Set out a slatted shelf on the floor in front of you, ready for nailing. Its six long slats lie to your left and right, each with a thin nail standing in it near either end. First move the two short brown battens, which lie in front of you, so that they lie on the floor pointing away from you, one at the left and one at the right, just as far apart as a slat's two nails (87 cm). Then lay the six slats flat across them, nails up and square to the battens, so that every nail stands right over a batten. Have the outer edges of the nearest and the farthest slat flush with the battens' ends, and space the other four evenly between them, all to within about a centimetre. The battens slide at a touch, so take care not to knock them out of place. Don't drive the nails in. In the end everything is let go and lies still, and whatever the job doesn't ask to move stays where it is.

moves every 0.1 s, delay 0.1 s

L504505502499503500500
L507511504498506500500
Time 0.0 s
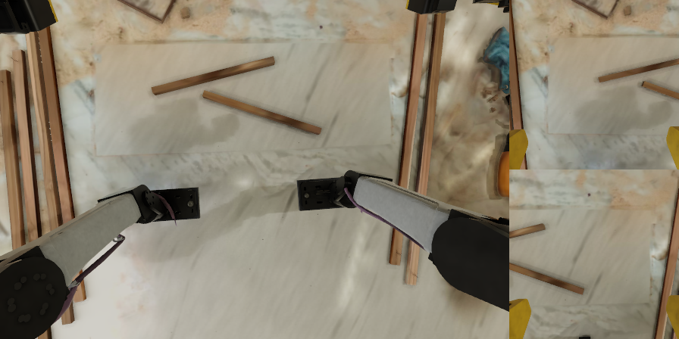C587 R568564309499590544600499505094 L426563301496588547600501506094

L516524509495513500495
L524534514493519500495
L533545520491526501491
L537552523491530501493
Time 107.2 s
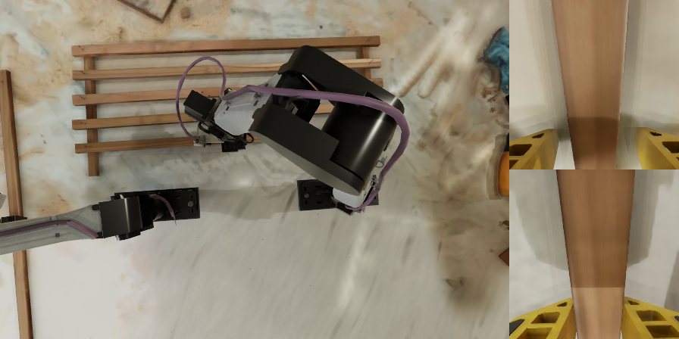C587 R491661280501600500493500600027 L328666215502600499599498512052

R500503501
R500503501
R500503501
R500503500
R500503500
R500503501
R500503501
R500503500
R500503500500501500526 L501501500501501500460
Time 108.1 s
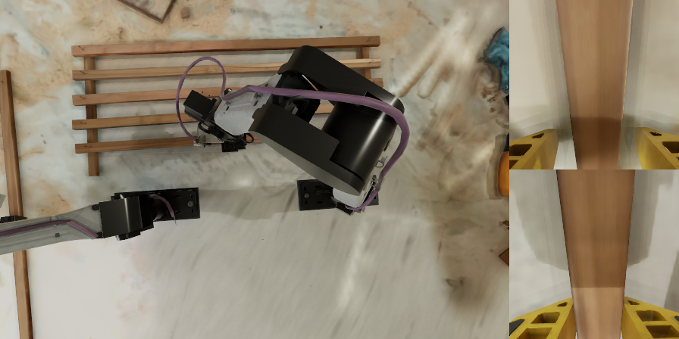C587 R491661280501600500493500600027 L328666215502600500599498512052

R500503500500500500526 L501501500501501500460
R500502500500500500523 L503501500500501499465
R505501498 L505501501500501498476
R507500496498500497500 L505501501500501498475
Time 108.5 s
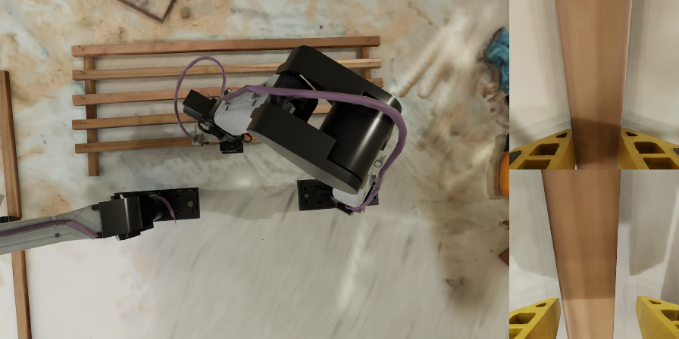C587 R488661281498600502493498600052 L326666215500600500599500512025

R508500496498500497500 L505501500500500498475
R509500495498500496500 L505501500
R509500495498500496500 L505494500
R509500495498500496500 L505487500
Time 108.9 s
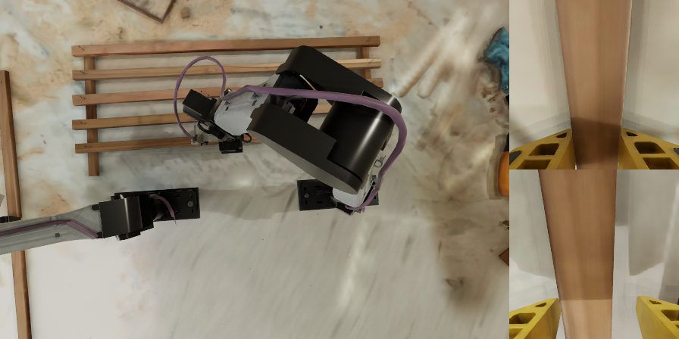C587 R488661281497600503493497600052 L326666215500600500599500512025

R510500495498500496500 L505470500
R509500495498500496500 L505453500
R510500495498500496500 L501436500
R509500495498500496500 L495421498499501503490
R509500495497500496500 L492419497499501505490
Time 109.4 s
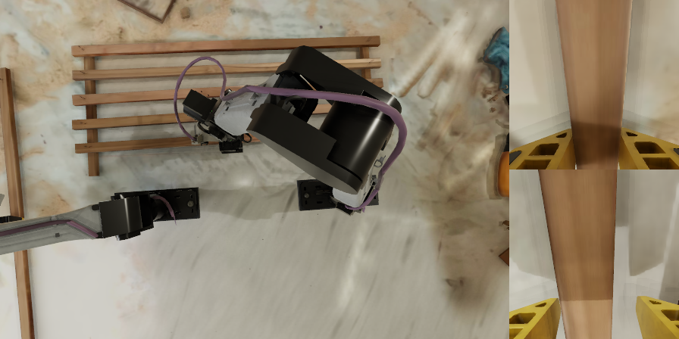C587 R488662281497600503493497600052 L330663216507600502599493512025

R509500495498500496500 L492425497498501506490
R509500495498500496500 L496449498499501505490
R509500495498500496500 L500472499499501503490
R509500496498500496500 L501484499
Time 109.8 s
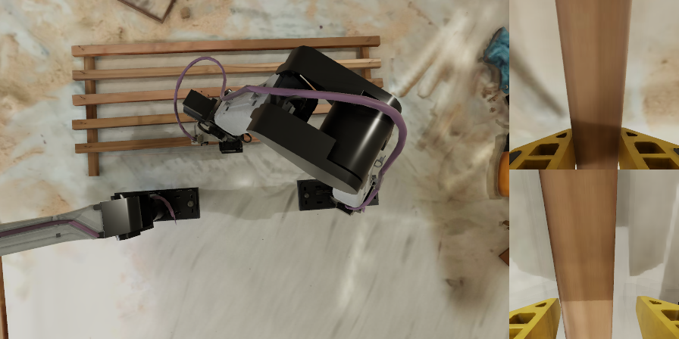C587 R488662281497600503493497600052 L327651216504600502599496512025

R509500495498500496500 L501488499499501503490
R510500496498500496500 L500487499498501503490
R509500495498500496500 L497484498498501504490
R509500496498500496500 L495481498498501504490
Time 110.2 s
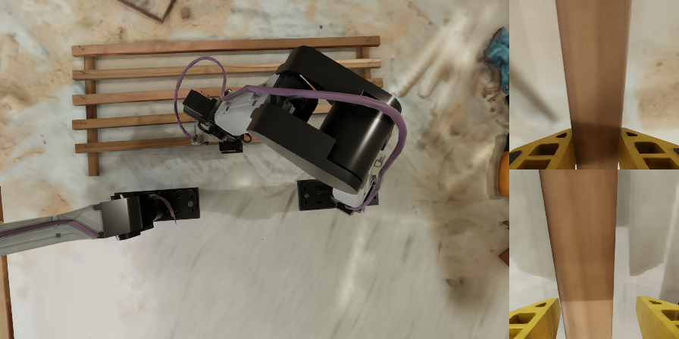C587 R488662281497600503493497600052 L329652216506600502599494512025

R509499496498500496500 L496480497498500504490
R509499496498500496500 L496480497498500504490
R509500496498500496500 L496480497498501504490
R509500496498500496500 L496480497498501504490
R509499496498500496500 L496481497498501504490
R509499496498500496500 L496480497498501504490
R509500496498500496500 L497480497498501504490
R509500496498500496500 L497480497498500504490
R509500496498500496500 L497480497498501504490
R509499496498500496500 L497480498498501503490
R500500500500500500500 L500500500500500500490
R500500500
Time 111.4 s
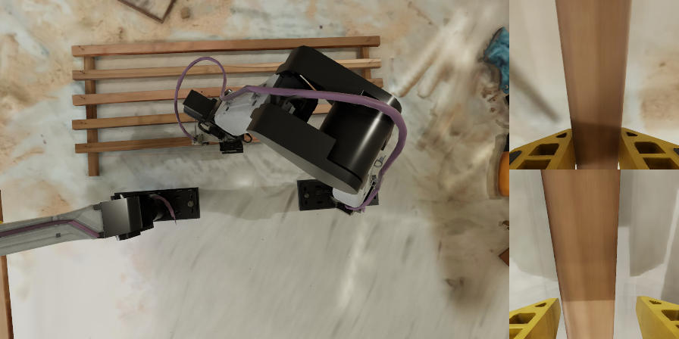C587 R488662281497600502493498600052 L328652216505600502599495512025

hold
L499494499
L497489499
L497488499
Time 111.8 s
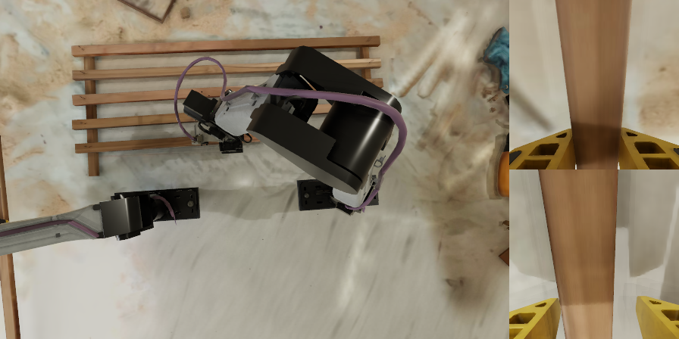C587 R488662281496600503493497600052 L329655216507600503599493512025

L497488499
R501492499 L497480498
R501484500 L497472498
R501468500 L500451502499501502490
R499451501 L502432506499502503490
R503438506501502501500 L516429526499507504490
R510434511501505501500 L529432545499512505490
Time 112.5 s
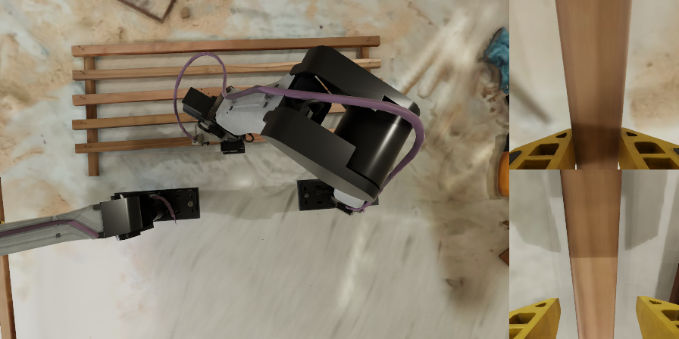C587 R489655280498600502493498600052 L330649217508600503599491512025

R531446515500509499500 L545451564499518503490
R550459519499513498500 L551472572499521503490
R566476522498517497500 L552486568499521504490
R574487521497518496500 L551490562499521505490
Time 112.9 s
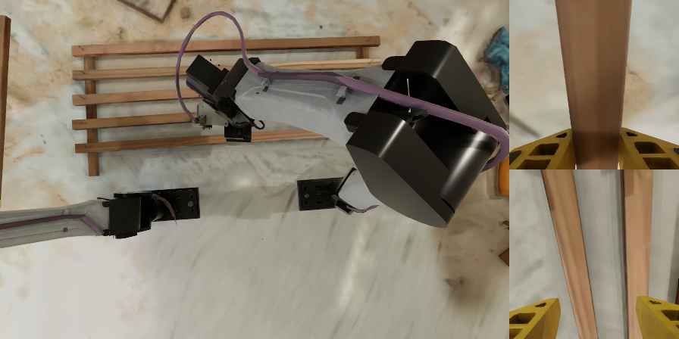C587 R497639287496600504505496600052 L346637237509600501599491493025

R576493519498518497500 L550488556499520507490
R573493519499517499500 L550486554500521509490
R572492517500517500500 L556487551500521508490
R571492517501517500500 L560489548500522508490
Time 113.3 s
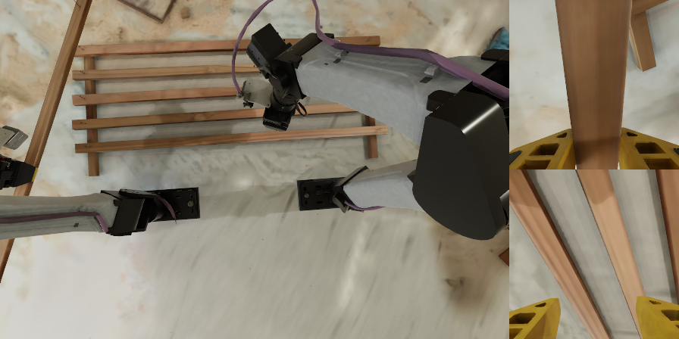C587 R523638294500600502530499595052 L367637257509600499594491469025

R572494513501516500500 L564491542500522507490
R573494510500516500500 L567493537500521506490
R574494506500516500500 L570493529500521506490
R573494504500516500500 L572494525501521506490
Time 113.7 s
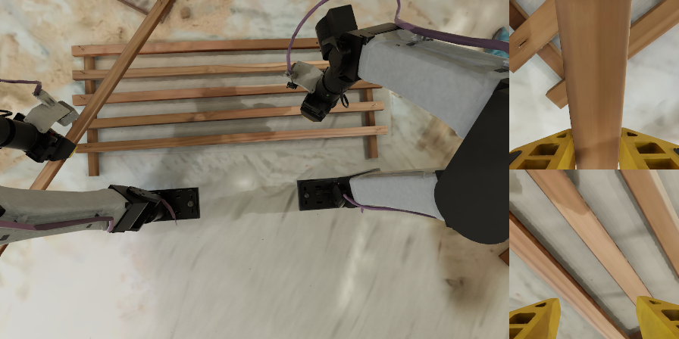C587 R549638299500600502553499585052 L391636271507600497582493444025

R572494499500515500500 L575495517501521506490
R572494496500515500500 L576495513501520505490
R572494494499515500500 L577496505501519505490
R572494495500515500500 L577497500501518505490
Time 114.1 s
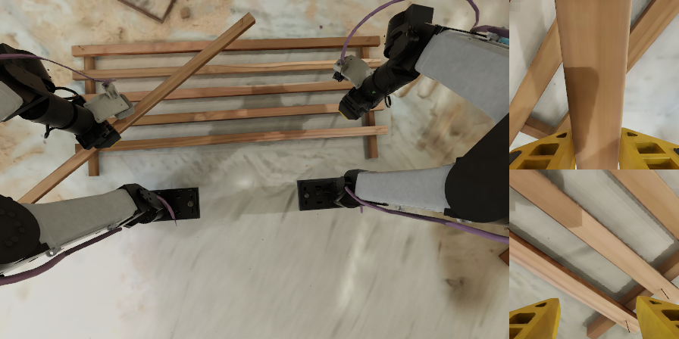C587 R574637299501600501573499568052 L418636278504600496562495422025

R572495493499515500500 L577498492501517504490
R572495489499516500500 L577498488501515504490
R572495485499516500500 L576499482501513503490
R572495482499516500500 L575499479501512503490
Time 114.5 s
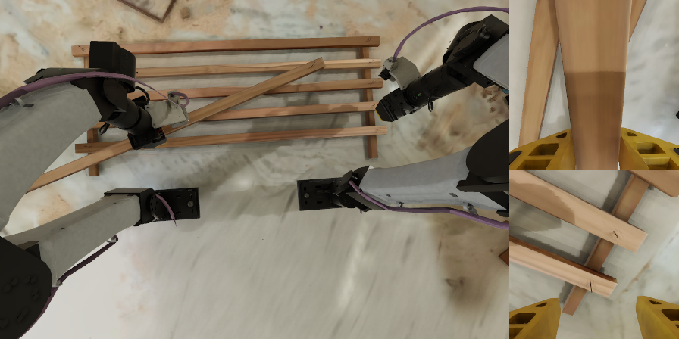C587 R599637296501600501587499549052 L446636277501600497537496407025

R570495478499516500500 L573499474501511503490
R569495476499516500500 L572499473502510503490
R567495472498516501500 L571502474502509502490
R566496470498516501500 L572504477504508501490
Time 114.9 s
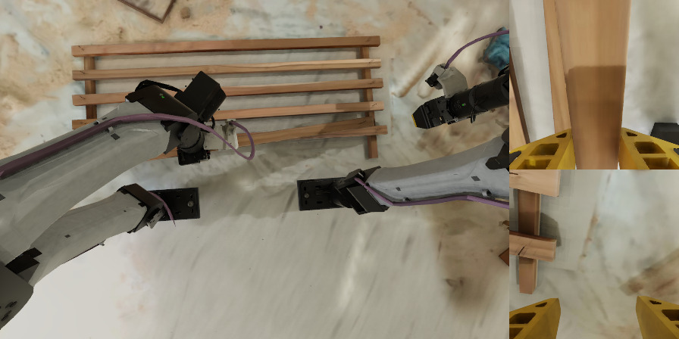C587 R624637289502600501596498528052 L472637267497600495514495401025

R560500471498515502500 L556519486505503499490
R552504471498513502500 L540533493505500498490
R533514480498508502500 L519540502505497498490
R517523487498504502500 L509541506505496498490
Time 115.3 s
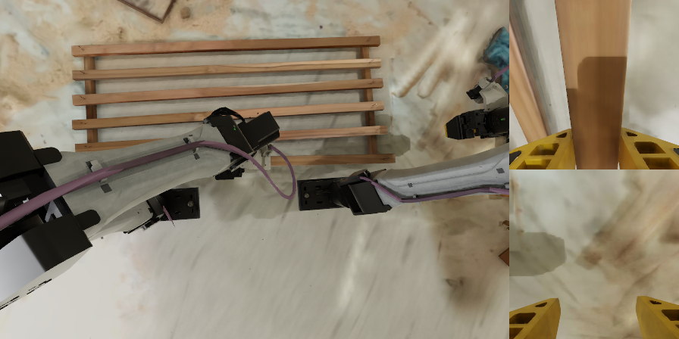C587 R645638280502600500600498509052 L489645260494600495504495400025

R506523494 L505531506505498497490
R504519499 L506522507506499496490
R503510499 L506511507506500497490
R502505499 L503505506505500498490
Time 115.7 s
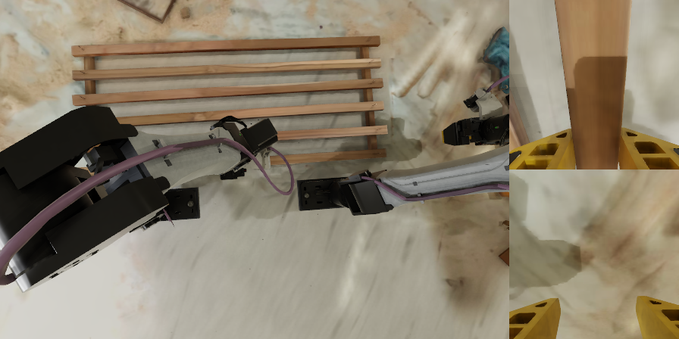C587 R647645277500600499600500506052 L490655260496600495507495400025

R502503499 L501501505504501499490
R501502498 L499500504504501500490
R500502498 L497500503503501501490
R500502498 L497500502503501501490
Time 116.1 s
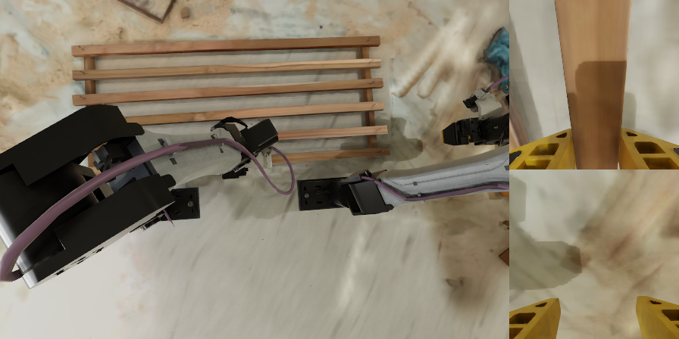C587 R648645278501600500600499506052 L491656261498600496507497400025

R500502498 L496500502503501501490
R500502497 L496500502503501501490
R500502498 L496500502503501501490
R500502498 L496500502503501501490
R499502498 L497500502503501501490
R500502497 L497499503503501501490
R500502497 L498499503503501501490
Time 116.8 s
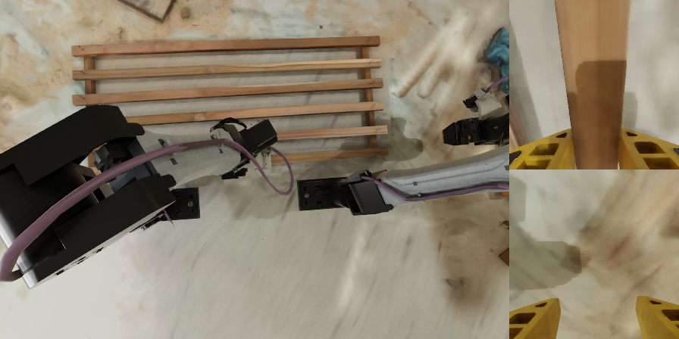C587 R648645278501600500600499506052 L490656260498600497507497400025

R500502498 L499499503
R499502498 L498503502503501501490
R499502498 L498507501503501501490
R500502498 L498511500504500502490
R500502497 L497513500504500502490
R499502497 L497513501504500502490
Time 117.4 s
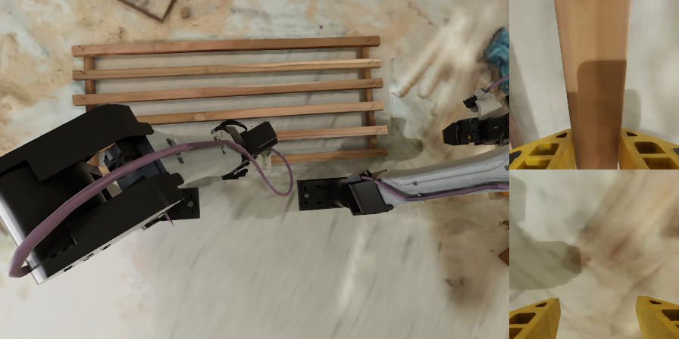C587 R648645278501600500600499506052 L491658260498600498507498400025

R499502497 L494512501503500502490
R499502498 L493512500502500503490
R499502498 L491512500502500504490
R499502498 L490509499502500505490
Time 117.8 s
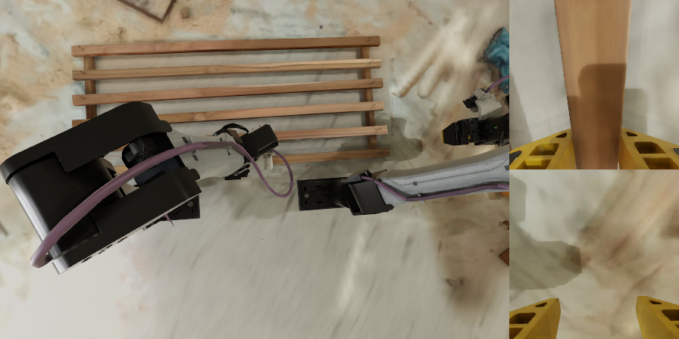C587 R648645278501600500600499506052 L492661260500600499507499400025

R500502497 L490508499502500505490
R500502497 L490508499502500504490
R499502498 L490508499501500504490
R499502498 L490508499501500505490
R500502498 L489508499501500505490
R500502498 L490508499501500504490
R500502498 L490508499502500504490
R500501498 L490508499501500504490
R500501498 L490508499501500505490
R500501498 L489508499501500505490
R500501498 L490508499501500504490
R500501498 L490508499501500504490
R500501498 L490508499501500504490
R500501498 L490508499501500504528
L490508499501500505528
L490508499502500504524
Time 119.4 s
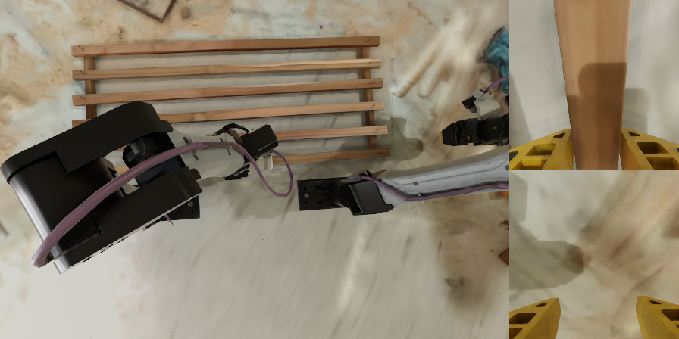C587 R648646277501600499600499507052 L492662260499600499507499400040

L493504501502500503500
L495502501502500502500
L496501502
L496501502
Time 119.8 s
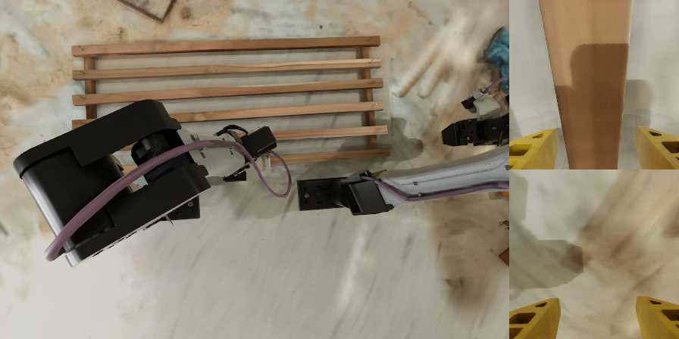C587 R648646277501600499600499507052 L491663260498600498507498400052

L496493502
L496486502
L497468502
L500451503503500501500
L498436506503498500500
L491431505502496501500
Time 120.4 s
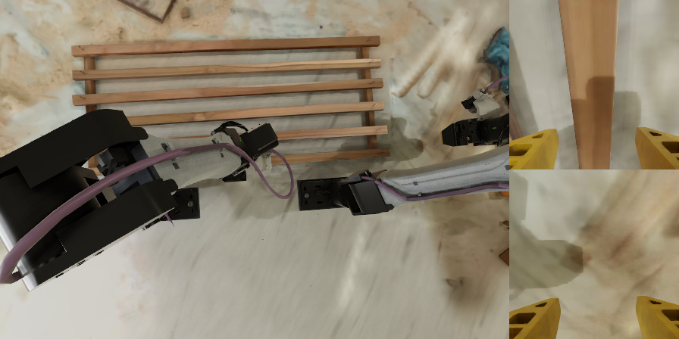C587 R648646277501600499600499507052 L492654260499600499507499400052

L473435509501487501506
L458440513500479500506
L447447519500473498508
L447451519501471496505
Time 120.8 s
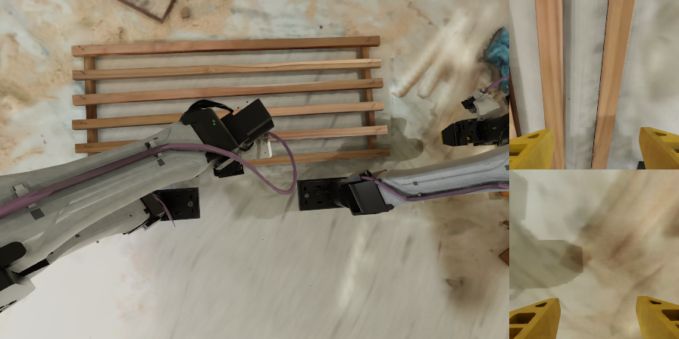C587 R648646277501600499600499507052 L487633266505600503521502402058

L451453519502471495508
L454454519502471494506
L456453520504471493508
L457453521505472493505
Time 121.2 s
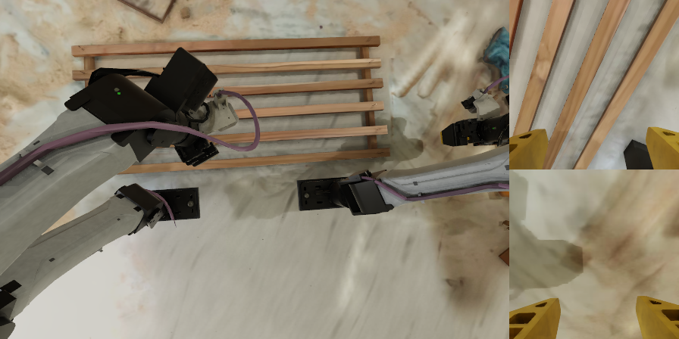C587 R648646277501600499600499507052 L471619274510599510553503415068

L458453520506472493507
L459453521507473493505
L459453521508473494508
L460453522509473494506
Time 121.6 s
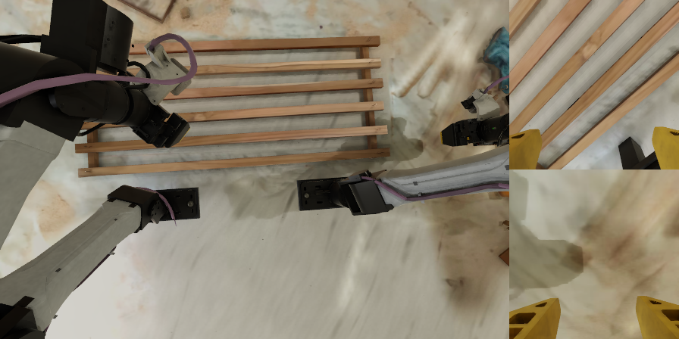C587 R647646277500600499600500507052 L457604283512597519579503439076

L460452522510473495508
L460453523510472495505
L460454524510471496507
L459455525511470497505
